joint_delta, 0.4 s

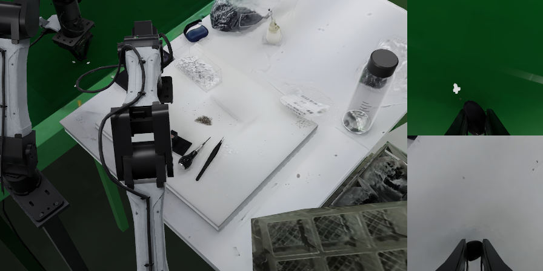R joints 51 143 129 -66 0 1, 328 181 36, 11 14 -98, 77 -64 0, 14. L joints 38 128 93 -56 0 -72, 324 487 -10, -1 -2 -100, 94 34 -2, 17. Camera -75 -420 960, 39 41 -82, 72 -69 0

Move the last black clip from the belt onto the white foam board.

R500500500500500500496 L500516505513500500513
